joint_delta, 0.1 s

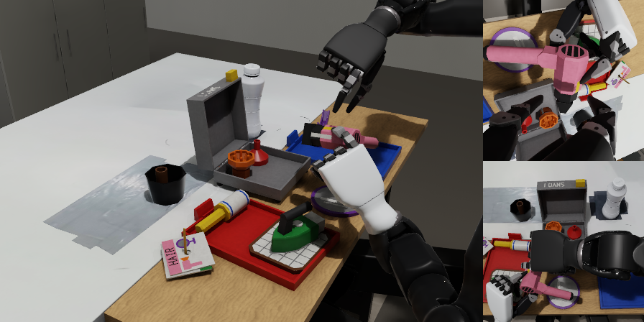R joints -79 -27 56 -26 -25 7 52, 336 82 222, 22 30 -93, 9 94 32, 51, tips 22 60 204, 18 130 203, 3 68 134, -20 76 137, -43 84 138. L joints -9 29 -53 -15 44 18 71, 329 109 175, 65 -72 22, 21 46 86, 41, tips 5 81 186, 9 144 182, 20 97 133, 42 104 129, 65 111 125. Camera 57 906 578, 45 -76 -48, -86 -51 1

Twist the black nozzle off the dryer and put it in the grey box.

R500500500500500500500506t500500500i500500500m500500500 L536449539507541466503490t500500500i500501500
